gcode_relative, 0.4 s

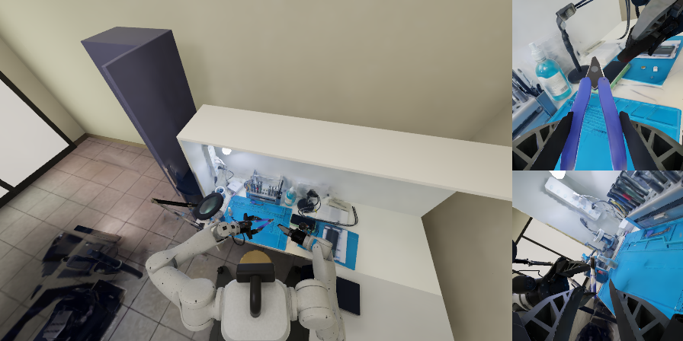R 399 -125 174, 56 82 -14, 34 -38 -86, 31. L 427 -25 155, 35 -85 -40, -93 -25 -28, 50. Camera -72 -26 1251, 64 3 -77, 0 -100 -3

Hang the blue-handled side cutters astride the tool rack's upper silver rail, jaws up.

T1 G91 G1 X18.8 Y26.5 Z-1.5 A1.1 B0.3 C0.5 S30.1
T2 G91 G1 X0.0 Y0.0 Z0.0 A0.0 B0.0 C0.0 S8.9
